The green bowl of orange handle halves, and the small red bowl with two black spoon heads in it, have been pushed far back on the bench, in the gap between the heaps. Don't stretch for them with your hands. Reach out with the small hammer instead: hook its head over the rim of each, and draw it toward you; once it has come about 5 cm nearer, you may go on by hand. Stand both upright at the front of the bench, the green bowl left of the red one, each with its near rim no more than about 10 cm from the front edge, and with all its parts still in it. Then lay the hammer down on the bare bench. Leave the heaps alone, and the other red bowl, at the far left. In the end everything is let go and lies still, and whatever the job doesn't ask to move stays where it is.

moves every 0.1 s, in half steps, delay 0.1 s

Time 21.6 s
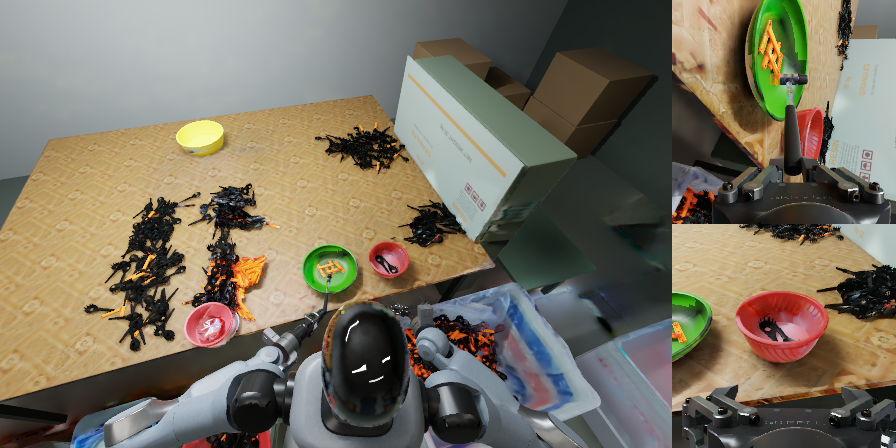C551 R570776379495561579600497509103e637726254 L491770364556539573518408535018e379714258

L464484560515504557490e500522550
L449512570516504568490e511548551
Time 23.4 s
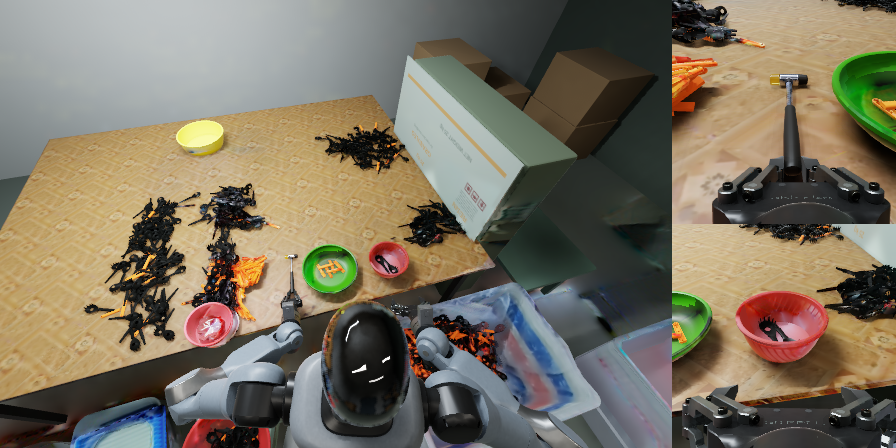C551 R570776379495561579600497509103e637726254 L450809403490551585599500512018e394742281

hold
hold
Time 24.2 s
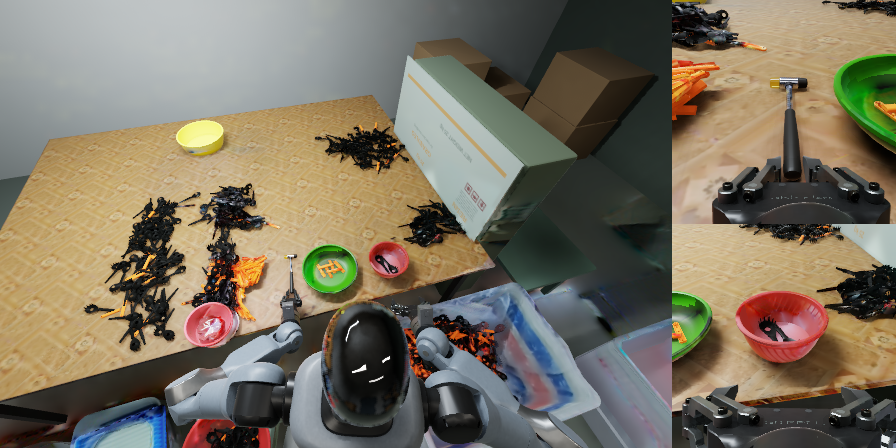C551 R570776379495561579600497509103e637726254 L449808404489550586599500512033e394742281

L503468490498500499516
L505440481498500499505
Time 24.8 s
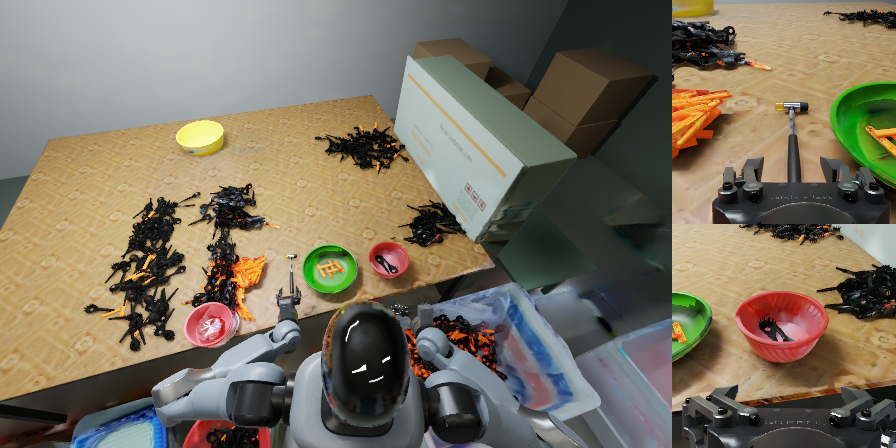C551 R570776379495561579600497509103e637726254 L449791398488551585599501513059e388735279

L512458474e493490482
L505484486
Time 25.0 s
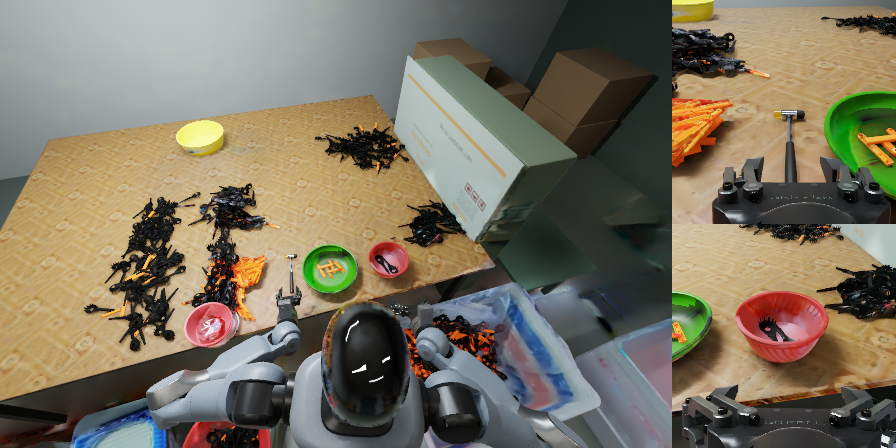C551 R570776379495561579600497509103e637726254 L450785395489550586599500513059e387733278

L504496495
L501504498
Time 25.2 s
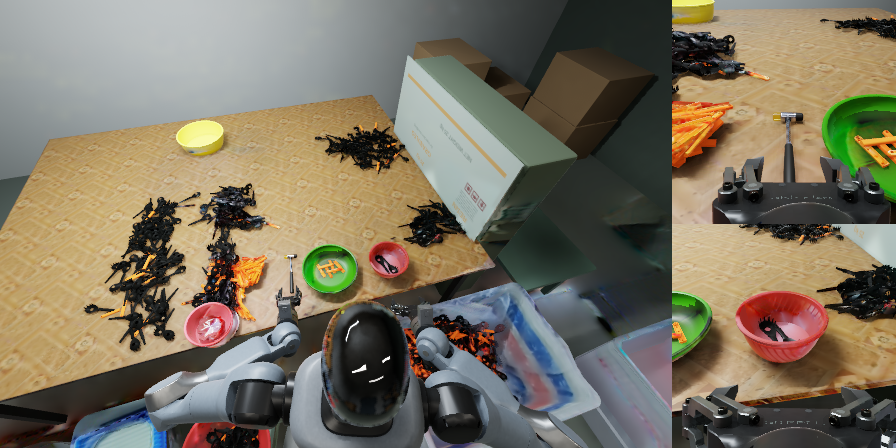C551 R570776379495561579600497509103e637726254 L451784394489550586599500513059e386733277

L501504498
L501502498
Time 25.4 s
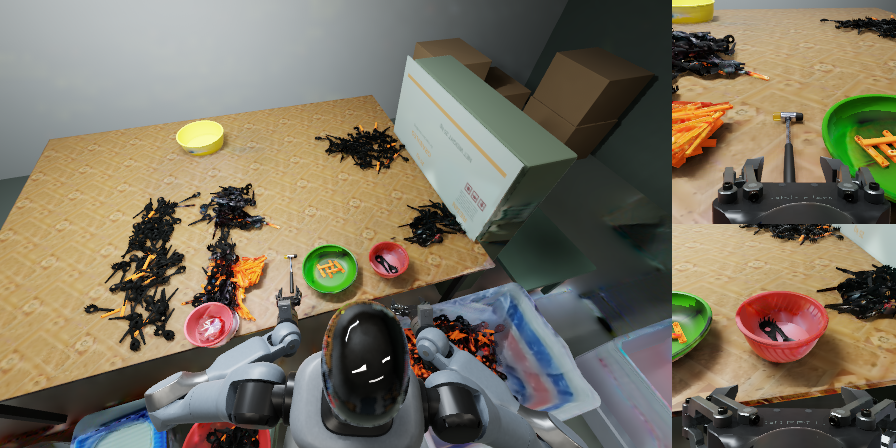C551 R570776379495561579600497509103e637726254 L451784394489550586599500513059e386733277

L501502498
L501502498
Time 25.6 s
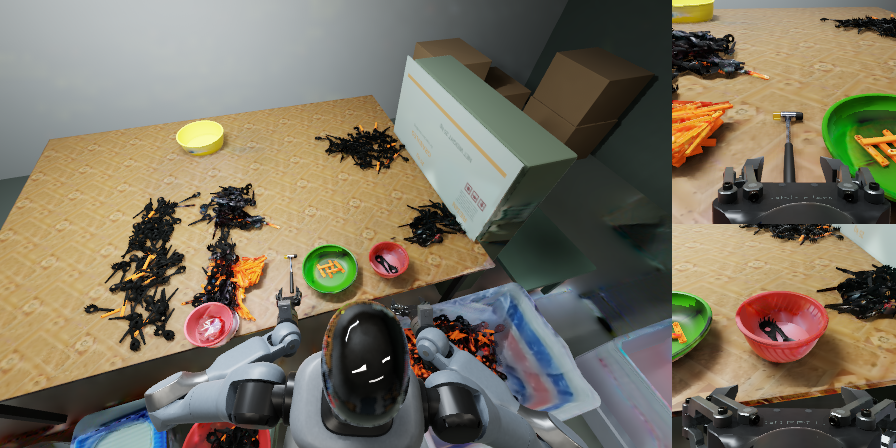C551 R570776379495561579600497509103e637726254 L451784394489551586599500513059e386733277

hold
hold
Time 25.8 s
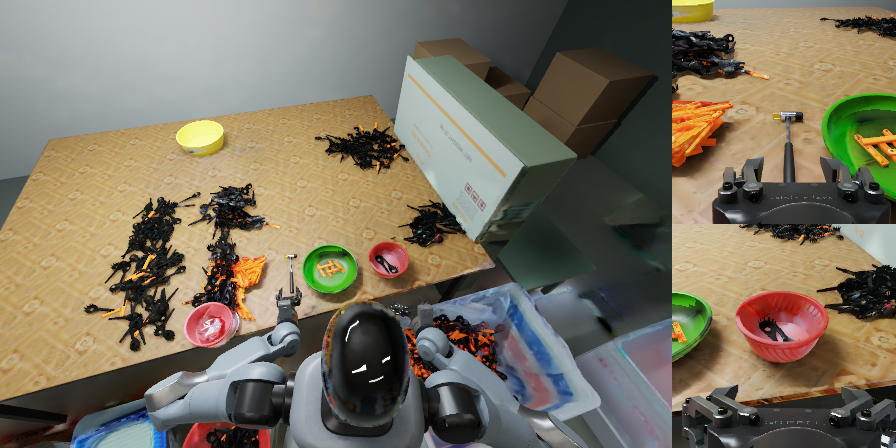C551 R570776379495561579600497509103e637726254 L451784394489551586599500513059e386733277

hold
hold
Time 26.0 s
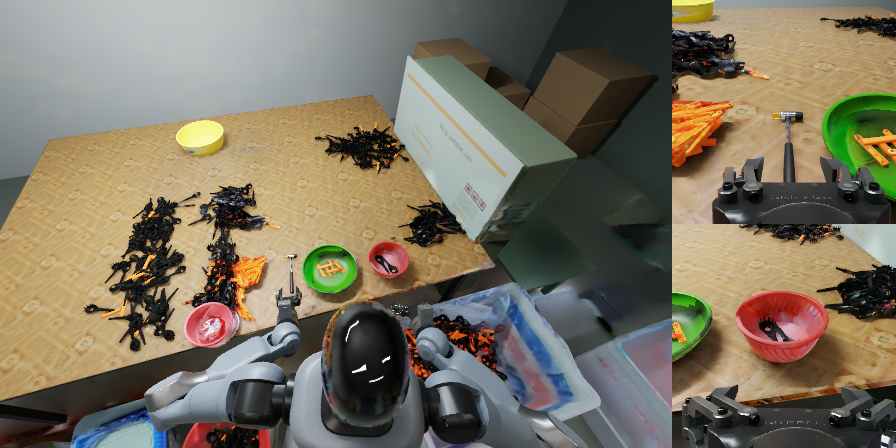C551 R570776379495561579600497509103e637726254 L451784394489551586599500513059e386733277

hold
hold
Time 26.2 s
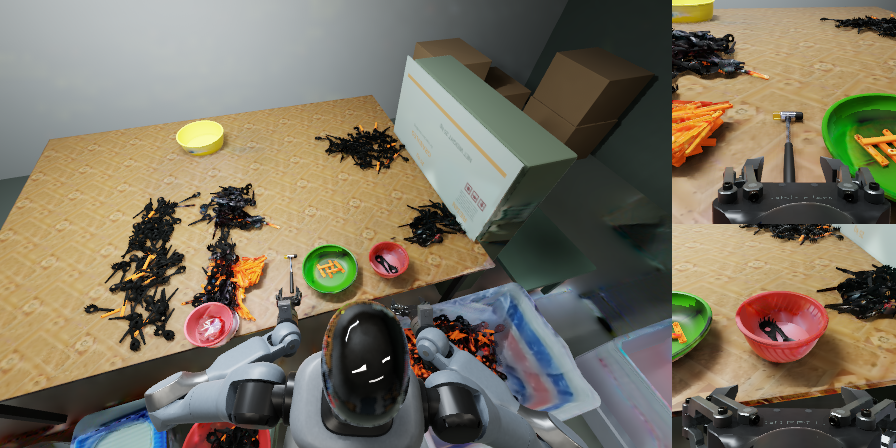C551 R570776379495561579600497509103e637726254 L451784394489551586599500513059e386733277

hold
hold
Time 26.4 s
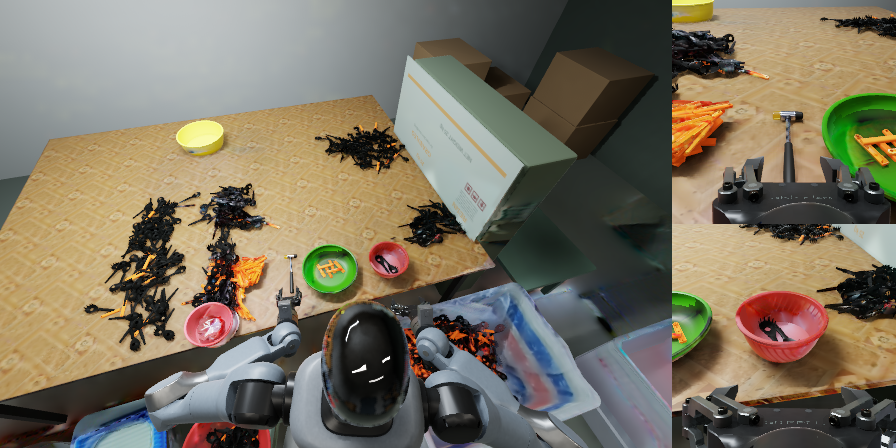C551 R570776379495561579600497509103e637726254 L451784394489551585599500513059e386733277

done
